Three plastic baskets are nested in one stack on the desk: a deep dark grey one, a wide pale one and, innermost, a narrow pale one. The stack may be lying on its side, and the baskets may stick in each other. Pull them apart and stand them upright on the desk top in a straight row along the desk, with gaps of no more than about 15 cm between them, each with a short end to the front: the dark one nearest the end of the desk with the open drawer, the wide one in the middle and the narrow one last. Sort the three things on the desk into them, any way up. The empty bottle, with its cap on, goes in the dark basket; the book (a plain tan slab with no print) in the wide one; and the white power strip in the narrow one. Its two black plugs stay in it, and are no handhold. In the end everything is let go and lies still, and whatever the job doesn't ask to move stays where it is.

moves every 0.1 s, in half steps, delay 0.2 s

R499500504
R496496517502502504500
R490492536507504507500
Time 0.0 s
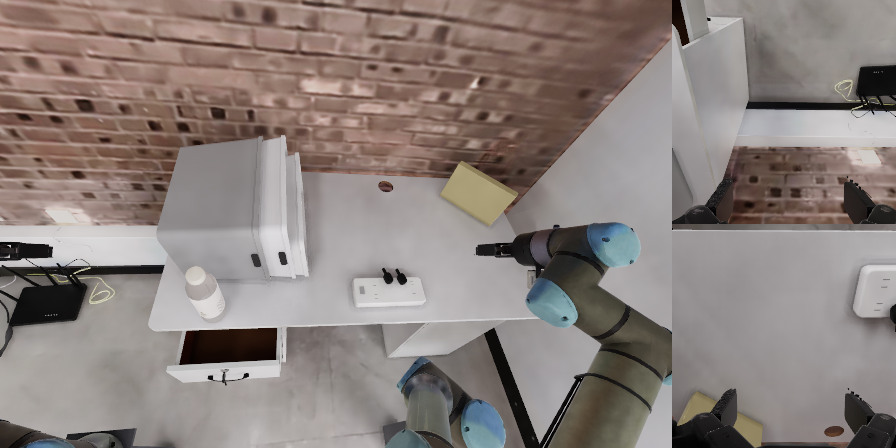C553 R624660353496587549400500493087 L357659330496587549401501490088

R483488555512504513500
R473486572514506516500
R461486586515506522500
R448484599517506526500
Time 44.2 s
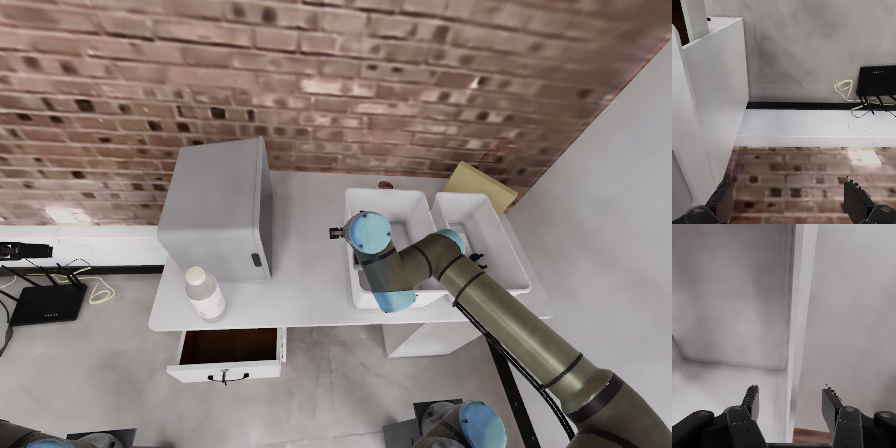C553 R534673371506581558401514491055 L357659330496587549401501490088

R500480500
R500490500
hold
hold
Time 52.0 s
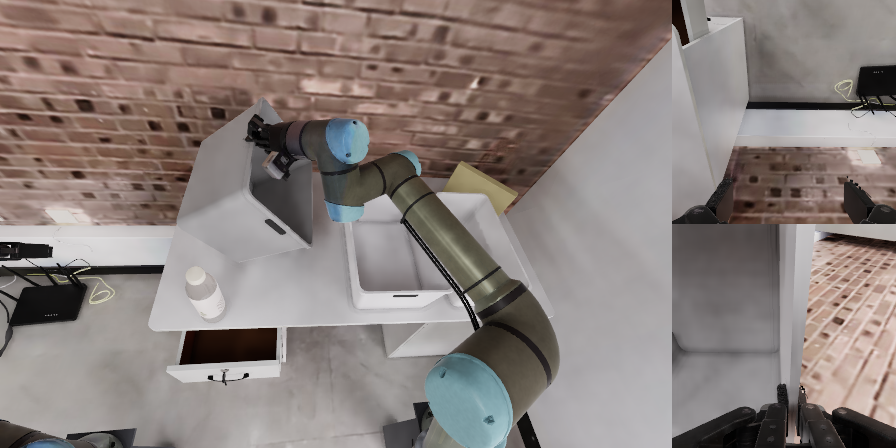C553 R462624397431549554440420497008 L357659330496587549401501490088

R533460472501498462492
R538460465501498462492
R540466463501496464492
R539470461502496466492
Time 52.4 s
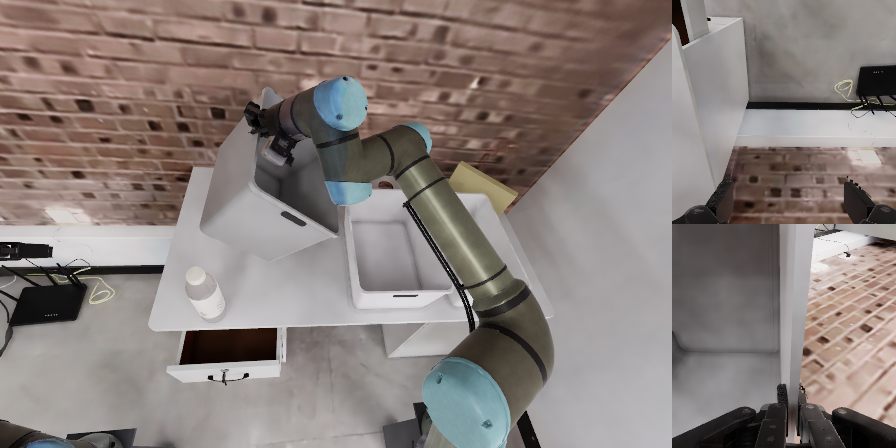C553 R468614392447565555421439496008 L357659330496587549401501490088

R538476465500496472492
R532482470499496476492
R525488477500496482492
R514492486500498488492
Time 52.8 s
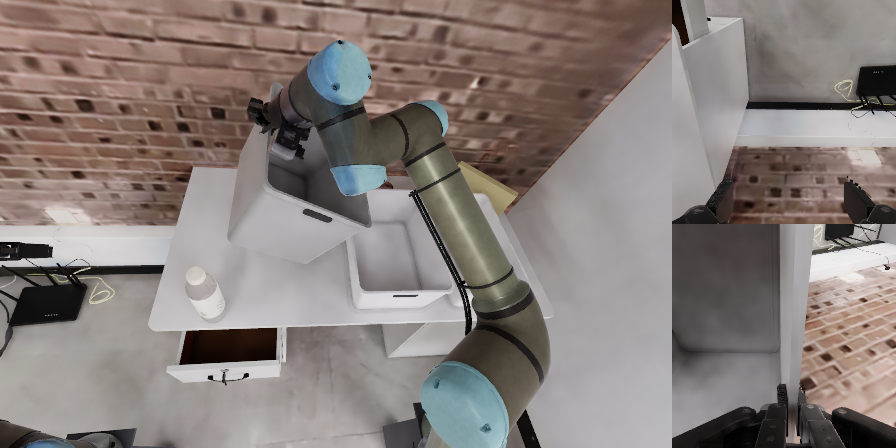C553 R476607385459573554411455493008 L357659330496587549401501490088

R505502495
hold
R498508502
R498508502
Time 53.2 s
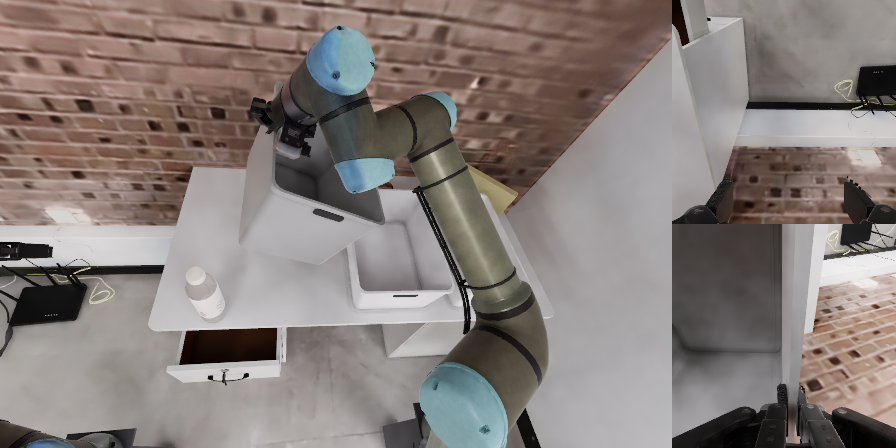C553 R478605383463575554408461492008 L357659330496587549401501490088

R500506502
R500504500
hold
hold
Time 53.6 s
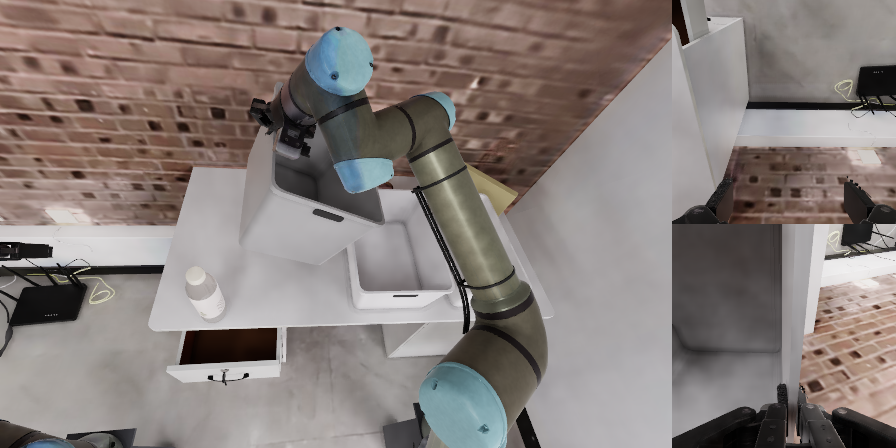C553 R478606383464576554408461492008 L357659330496587549401501490088

hold
R490526497499500494492
R462592485497502478492
R431672463496504456492
R411726435498504438492
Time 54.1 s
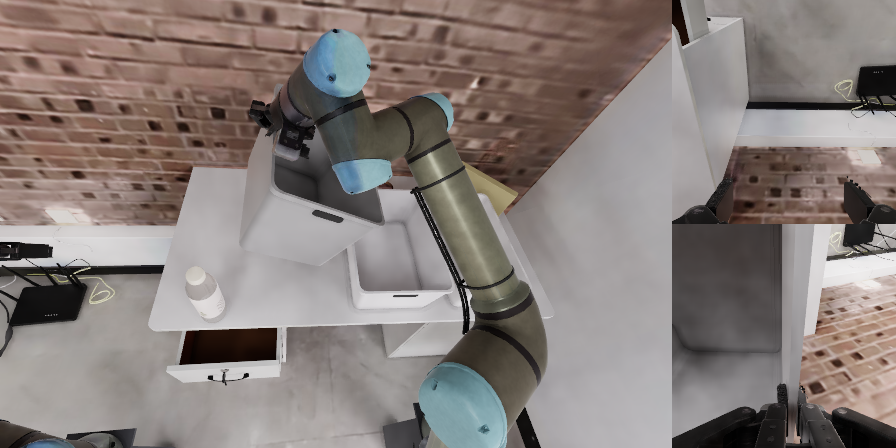C553 R478606383464576554408462492008 L357659330496587549401501490088

R412728415505500431492
R426694411510496438492
R451626432511496458492
R480558466506498481492
